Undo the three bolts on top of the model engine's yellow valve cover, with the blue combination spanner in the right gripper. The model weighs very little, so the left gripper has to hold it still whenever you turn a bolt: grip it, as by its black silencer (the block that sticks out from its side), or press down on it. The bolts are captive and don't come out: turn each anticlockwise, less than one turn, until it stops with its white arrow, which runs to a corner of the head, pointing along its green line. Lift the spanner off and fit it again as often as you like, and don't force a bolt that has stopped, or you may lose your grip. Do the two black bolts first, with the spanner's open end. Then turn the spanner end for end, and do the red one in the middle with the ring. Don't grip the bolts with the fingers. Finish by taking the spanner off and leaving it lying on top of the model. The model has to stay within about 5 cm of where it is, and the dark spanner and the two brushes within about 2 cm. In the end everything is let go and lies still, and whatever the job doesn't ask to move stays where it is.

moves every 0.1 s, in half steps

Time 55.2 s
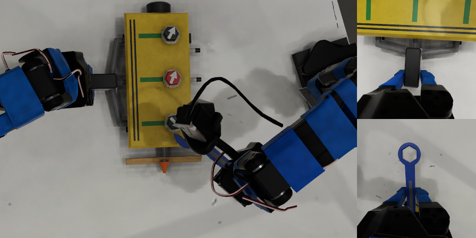C583 R535665234499600500566501575014 L490675263522597514489489599020

R491502489500514500490
R489502488501516498490
R491500489501516498490
R494500492501510498490
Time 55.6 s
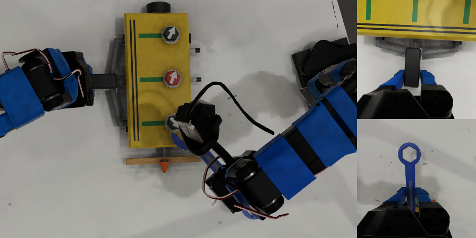C583 R532665232499600499575501567014 L490675263522597514489489599020

R499500496
R503502497
R503502497
hold
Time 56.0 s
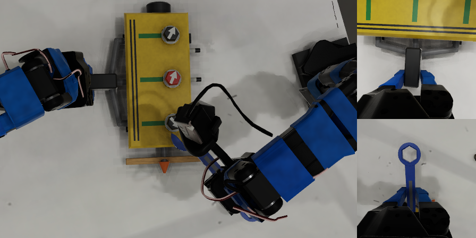C583 R532665232499600499575501566014 L490675263522597514489489599020

hold
R504502499
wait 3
R493504508
R486506519500504500490
